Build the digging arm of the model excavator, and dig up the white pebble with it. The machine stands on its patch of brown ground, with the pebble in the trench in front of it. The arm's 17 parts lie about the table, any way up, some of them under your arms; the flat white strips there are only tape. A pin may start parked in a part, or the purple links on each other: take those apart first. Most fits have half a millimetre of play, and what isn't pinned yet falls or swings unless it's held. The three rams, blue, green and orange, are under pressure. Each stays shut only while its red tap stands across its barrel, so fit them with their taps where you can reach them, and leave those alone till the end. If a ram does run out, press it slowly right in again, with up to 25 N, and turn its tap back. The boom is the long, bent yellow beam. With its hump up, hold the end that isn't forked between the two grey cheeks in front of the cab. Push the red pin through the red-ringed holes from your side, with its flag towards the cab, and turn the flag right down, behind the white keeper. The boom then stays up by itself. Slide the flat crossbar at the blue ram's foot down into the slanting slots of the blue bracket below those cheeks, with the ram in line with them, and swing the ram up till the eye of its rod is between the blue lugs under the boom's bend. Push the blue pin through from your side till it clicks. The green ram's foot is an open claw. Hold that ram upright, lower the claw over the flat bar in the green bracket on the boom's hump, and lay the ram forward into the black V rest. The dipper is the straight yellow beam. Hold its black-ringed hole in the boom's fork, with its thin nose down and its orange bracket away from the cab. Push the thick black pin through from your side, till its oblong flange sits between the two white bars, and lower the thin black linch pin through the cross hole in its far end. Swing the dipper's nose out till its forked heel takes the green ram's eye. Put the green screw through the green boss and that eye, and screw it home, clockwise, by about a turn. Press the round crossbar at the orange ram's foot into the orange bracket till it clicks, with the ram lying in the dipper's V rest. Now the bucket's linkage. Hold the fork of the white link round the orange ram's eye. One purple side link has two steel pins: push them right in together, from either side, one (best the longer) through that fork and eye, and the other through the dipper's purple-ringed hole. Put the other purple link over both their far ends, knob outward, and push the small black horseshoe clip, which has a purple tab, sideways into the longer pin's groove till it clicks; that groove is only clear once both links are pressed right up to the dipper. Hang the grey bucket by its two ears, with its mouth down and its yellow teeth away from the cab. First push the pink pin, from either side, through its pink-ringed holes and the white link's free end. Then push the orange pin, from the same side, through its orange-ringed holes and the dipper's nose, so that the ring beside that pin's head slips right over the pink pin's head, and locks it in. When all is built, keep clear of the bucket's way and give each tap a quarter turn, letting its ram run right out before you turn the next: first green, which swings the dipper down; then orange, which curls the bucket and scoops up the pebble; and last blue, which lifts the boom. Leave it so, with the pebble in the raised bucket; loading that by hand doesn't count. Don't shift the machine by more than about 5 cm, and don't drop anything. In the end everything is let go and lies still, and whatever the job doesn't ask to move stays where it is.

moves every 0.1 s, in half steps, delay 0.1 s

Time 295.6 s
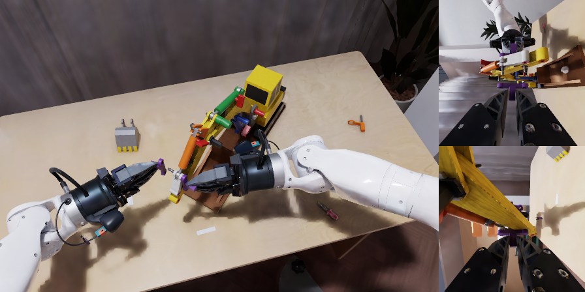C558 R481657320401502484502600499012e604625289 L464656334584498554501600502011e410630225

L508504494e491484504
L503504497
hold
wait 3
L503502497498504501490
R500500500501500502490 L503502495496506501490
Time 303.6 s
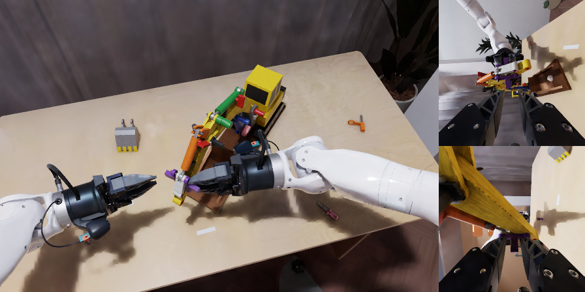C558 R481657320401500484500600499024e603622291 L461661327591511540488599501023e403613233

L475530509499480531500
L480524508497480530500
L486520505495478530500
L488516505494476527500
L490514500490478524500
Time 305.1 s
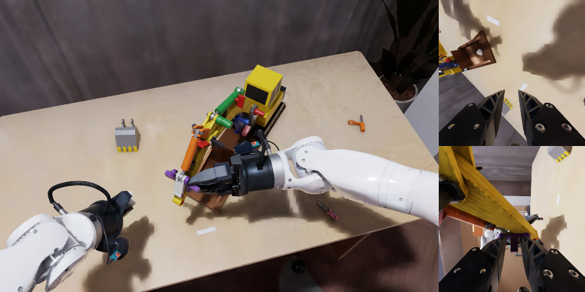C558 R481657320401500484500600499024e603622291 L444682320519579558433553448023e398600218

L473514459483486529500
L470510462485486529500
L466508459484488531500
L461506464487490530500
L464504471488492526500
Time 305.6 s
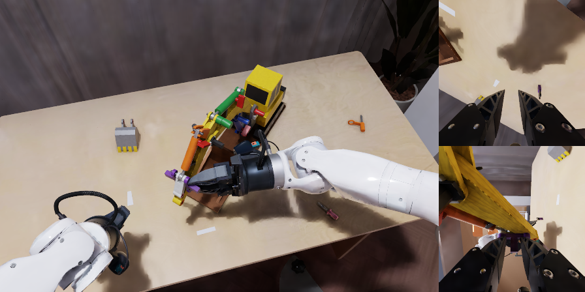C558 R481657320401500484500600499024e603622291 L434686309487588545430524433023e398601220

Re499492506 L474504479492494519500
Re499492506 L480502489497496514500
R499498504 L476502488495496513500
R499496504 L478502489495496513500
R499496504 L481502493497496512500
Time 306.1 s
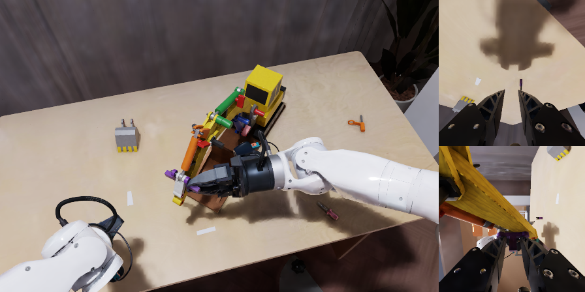C558 R481658320401501484501600499024e603622291 L426686304470587538431508428023e398603223

R499496504 L491502496497498505500
R499496504 L492506498497500503500
L489508502
L487510501499498504500
L487510501
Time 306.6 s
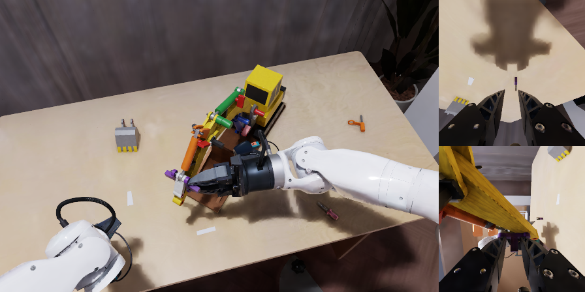C558 R481657320401500484500600499024e603621291 L423688304465586536432503427023e399604224

L490512500499498504500
L492506500
L499504498
hold
hold
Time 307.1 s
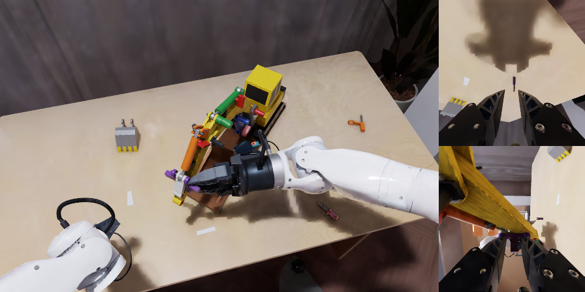C558 R481657320401500484500600499024e603621291 L422689304463586536432502427023e399604224

L491514504498502501500
L484528508
L481536512
L481538512498502501500
L485532511
L490524508
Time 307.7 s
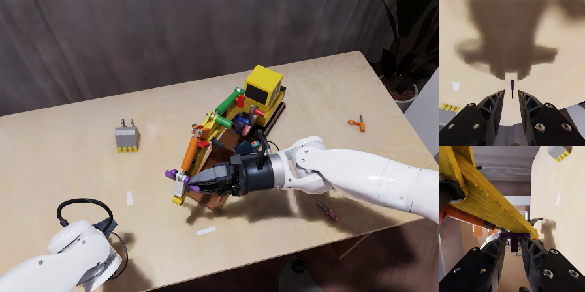C558 R481657320401500484500600499024e603621291 L418696306463586535431500428023e399606226

L497512503
L500504500
L500502502500500500476
L500502500500500500476
L500500500500500500490
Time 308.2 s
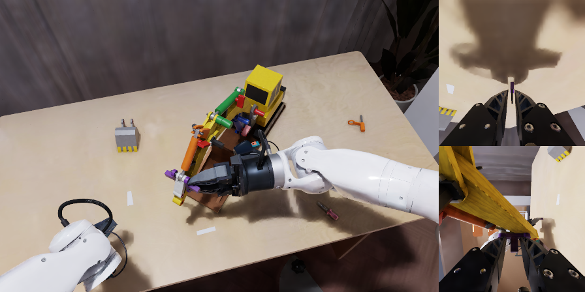C558 R481657320401500484500600499024e603621291 L417698307463586535431500428002e400607227

hold
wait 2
L500482500
L500462500
L499448504
L499446504
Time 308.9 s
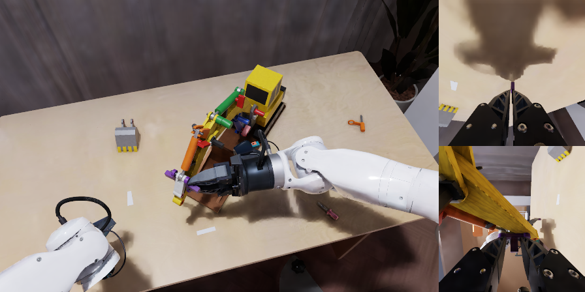C558 R481657320401500484500600499024e603621291 L417694306463586534431499428002e399606226

L499466504
L499486504
hold
hold
hold
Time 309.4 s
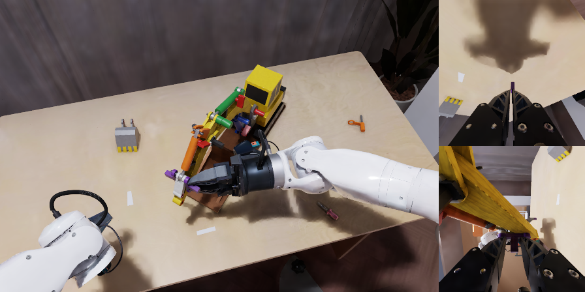C558 R481657320401500484500600499024e604621291 L417688307463586535431499428002e399604225

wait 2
R524500504 L524498502502502499498
R550500508 L549496503
R554502507511502498500 L567494505503504495498
R545502502523504497500 L570494506504506493498
R537502499530504497506 L567494503506506493498
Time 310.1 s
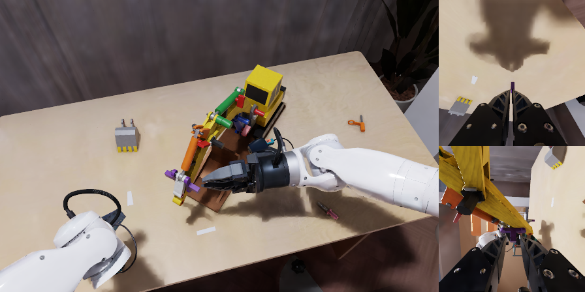C558 R490657322401502485501600506024e609618289 L426687307465586537430502429002e400605228

R536502496534504496506 L568492506508508492498
R532502493536504496500 L568492506509510490498
R530504493536502496500 L570490506509510488498
R528506494536500496500 L570490506512512484498
R528504496536502496500 L570488506512514482498
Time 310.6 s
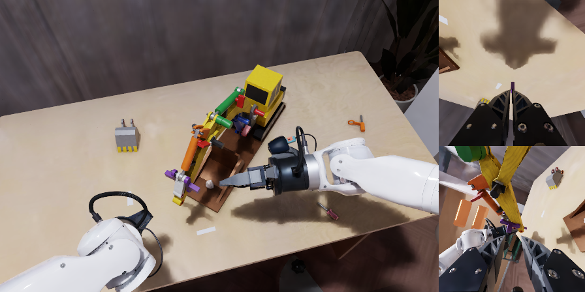C558 R499658322401510491506592538029e617613284 L443684309476586546426515435002e401608231

R528506494536500496500 L567488505515514481498
R527506492536498496500 L566486507518516477498
R526508494536498494500 L561490504518518477498
R524510493534498494500 L556490505518518476498
R524510493534498496500e516496477 L552492504518518476498
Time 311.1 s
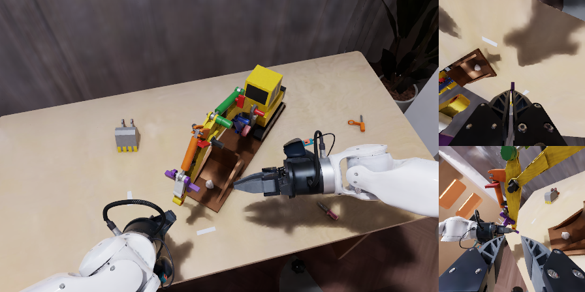C558 R506660322402517496510573568029e622609279 L461680312502579561422539451002e400608227

R524512493536496496500e515496479 L549494501516516477498
R524510495536496496500 L545496500516518477498
R522510495534494494500 L543496502518518476498
R522512493534494494500 L534502504516516475498
R522512495536494496500 L536502502516518477498
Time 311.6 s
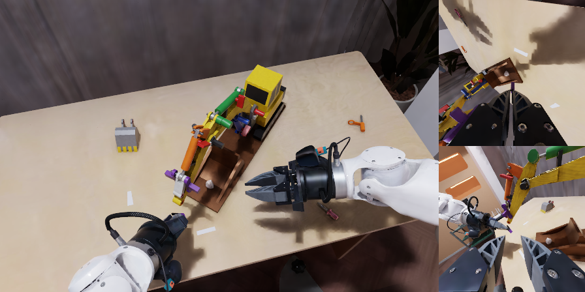C558 R512662321403522499509544589029e626607275 L475677314531563571428565474002e399607221

R522514495534492496500 L534502504516518477498
R522516495534492494500 L536502504516518477498
R521516497534492494500 L537502507516518477498
R517516496534492496500 L542502506518518476498
R517518498534490496500 L541504508518518476498
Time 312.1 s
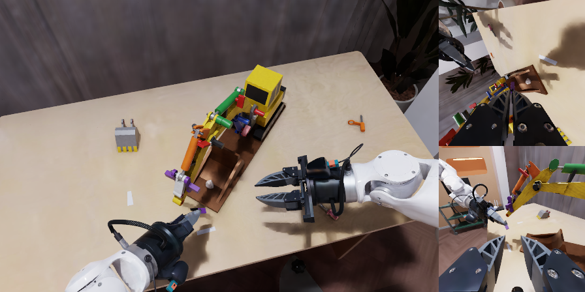C558 R517664321404526500503511599029e628604272 L486674316556540573443582498002e400610221

R519520496534490496500 L543504508516520477498
R518522500533490498500 L547502511516520477498
R515524499530490497500 L547504511516518477498e525550524
R508518500517494498500 L527508506509510488498e518536512
R502514499513496499500 L521506507506506491498
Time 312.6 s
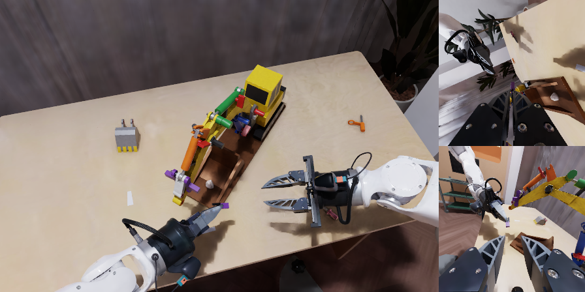C558 R521668321404529500494481598029e628604272 L497674318573516566463591519002e404619227

R502516499515494497500 L527500508507508489498
R503516497513494499500 L529502507507508489498
R502512499508496500500 L519502507506506493498
R497512497 L516504504503504497498
R492510498502500499500 L516502504503504497498
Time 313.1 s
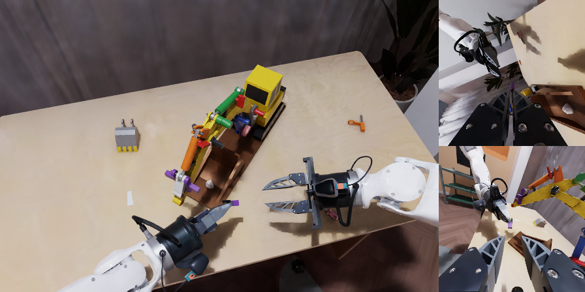C558 R522671321404529500491470595029e627605272 L502674320578507562471592526002e408625231

R490510498 L516500504503504495498
R489510495502498499500 L515500506503502495498
R489510495 L516502504503502497498
R493508496 L512502503503504497498
R497508497 L506502501
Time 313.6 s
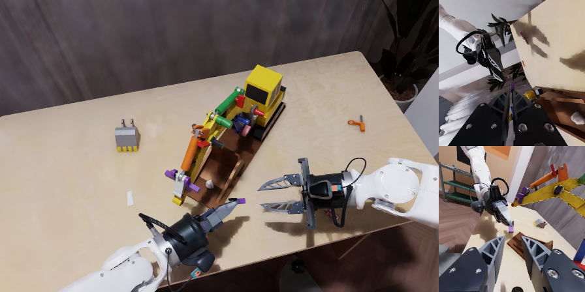C558 R519672321404530500490468594029e626607273 L506673321580502560476593529002e410627233

R499506498e499510496
R500506498
R500504498
R499504498
R499504498
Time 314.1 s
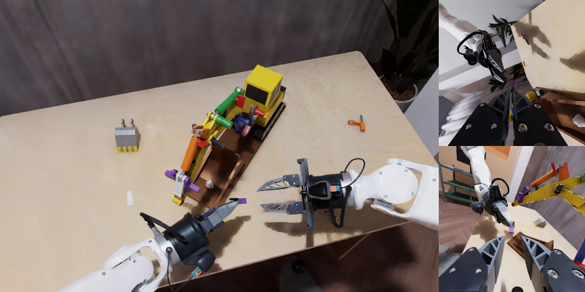C558 R519673321405530500490468594029e626608273 L506674321580502560476593529002e411628234

R499504498
R500504498
R500504498
R500504498
R500504498
R499504498
R499502498
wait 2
R486506499
R476510498500504500500
R480508497
R483506494
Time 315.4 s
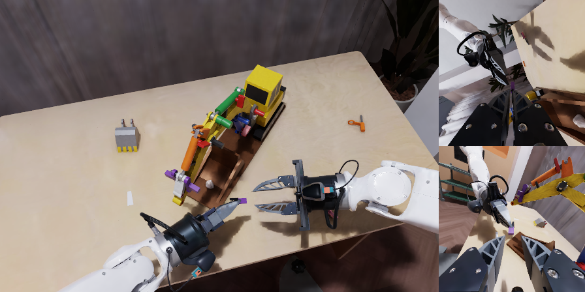C558 R516674322405530501491468594029e625610273 L507674321580502560476593529002e411628234

R482506498
R482506498
R486506499
R492506500
R490506500
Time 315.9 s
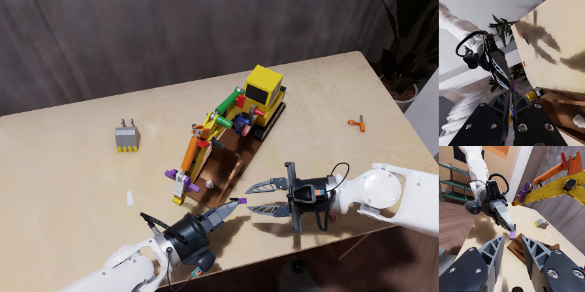C558 R512675321404530501491468594029e624612275 L507674321580502560476593529002e411628234

R488506499
R488504499
R494504501
hold
R500502500500500500471
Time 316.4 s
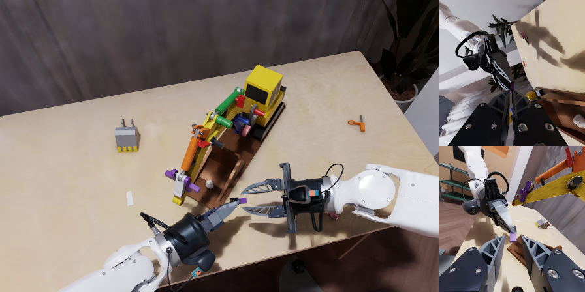C558 R510676321405530501491468594029e623613276 L507674321580502560476593529002e411628234

R500502500500500500471
R498502500500500500485
R500500500500500500490
R500500500500500500490
R500500500500500500490
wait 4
L500500500500500500514
L500500500500500500514
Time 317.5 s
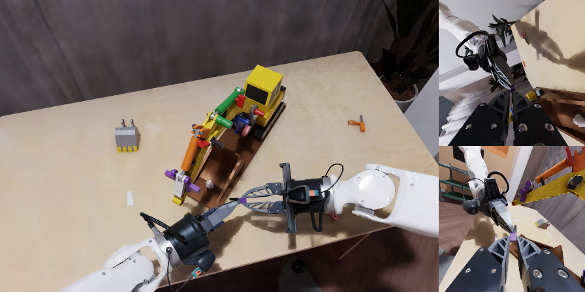C558 R510676321405530501491468594011e623613276 L506674321580502560476593529004e411628234

L500500500500500500510
hold
hold
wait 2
L481500485500500500515
L462500470500500500515
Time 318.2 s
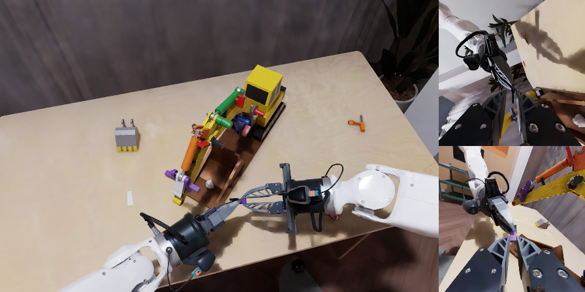C558 R510676321405530501491468594011e623613276 L506673320580501559477593530022e410627232

L449502463498494500507
L451500464497488495500
R495490497504494499490 L452492466497478487500
R491480494511486498490 L452486468496470483500
R485468492515478499490 L454478469492470482500
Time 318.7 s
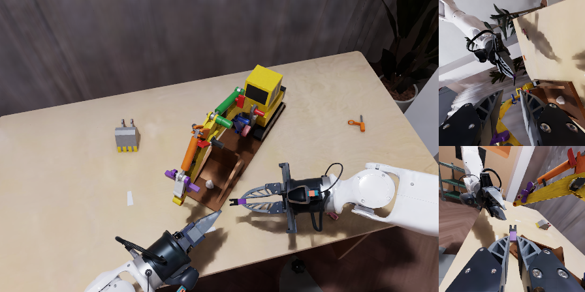C558 R510675320405531498486465593011e622613277 L493671312570496571480595525029e405622223

R481460492516474500490 L454470471490470481500
R479456495523472499490 L456462479488470481500
R476454496525472500490 L460460485486470482500
R476454498525472500490 L470458497486470482500
R478456499525472498490 L478462505485472484500
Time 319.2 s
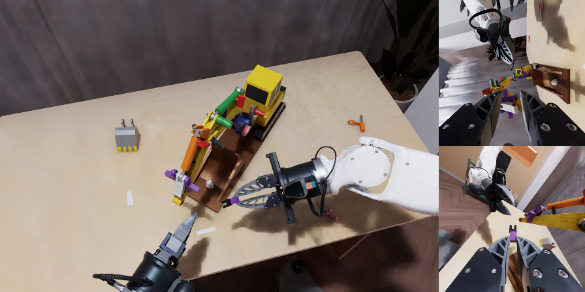C558 R505665318408533481465451580011e620612281 L483663308549494587490599512029e403618214

R477458501527472498490 L490472516489476485500
R475458500529472501490 L497482522493478484500
R475460500529474501490 L508490529496484489500
R475462500529474501490 L513494532499492494500
R477462501529474499490 L505496522
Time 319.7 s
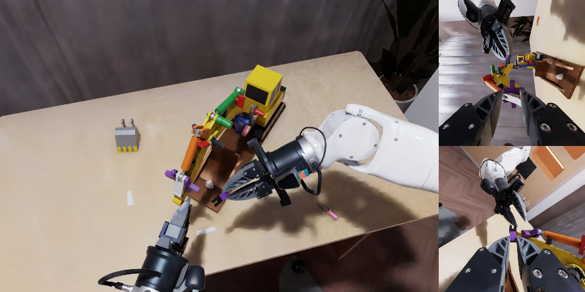C558 R498654316416542466446433550011e614611288 L482657314530495595501600504029e404621214

R477464503529476499490 L498500510
R476464505531478499490 L497504503
R477466503531478499490 L498502501
R475466502531476499490e472502522 L496502501
R475466502531478499490e470502522 L496502501
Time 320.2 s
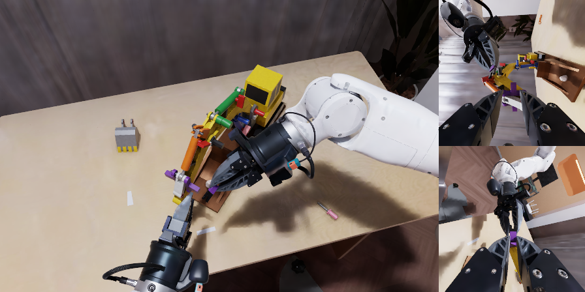C558 R493647317424553462437425521011e608609294 L482657315530495595502600505029e405622215

R474466504531480499490
R477468503533480498490 L498502501
R475468502533480498490
R477470503533480498490
R474472504535480498490
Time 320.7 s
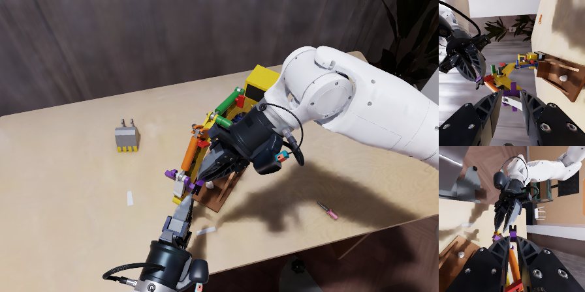C558 R487639318434567467435426482011e600607300 L482657315530495595502600505029e405622215

R474472504535482498490
R474472504534484496490
R476474505534484496490
R474476504536484496490
R474478506536486496490
